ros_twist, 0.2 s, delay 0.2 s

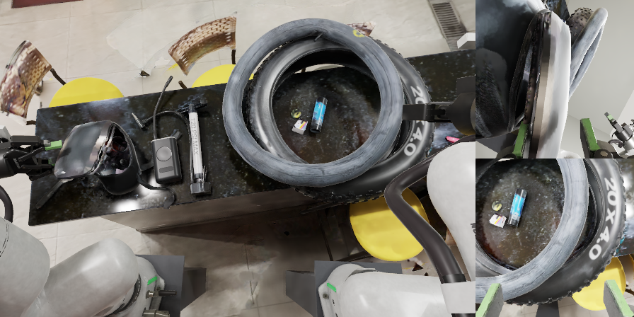R 350 -353 396, 46 -1 -89, 3 -100 2, 91. L 328 494 163, 35 -89 -29, 48 -10 87, 50. Camera 65 -4 923, 32 3 -95, 3 -100 -2

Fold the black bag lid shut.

right_twist: {linear: {x: 0.000, y: 0.000, z: 0.000}, angular: {x: 0.00, y: 0.00, z: 0.00}}
right_gripper: {position: 0.091}
left_twist: {linear: {x: -0.012, y: -0.001, z: -0.039}, angular: {x: 0.12, y: -0.33, z: -0.10}}
left_gripper: {position: 0.050}
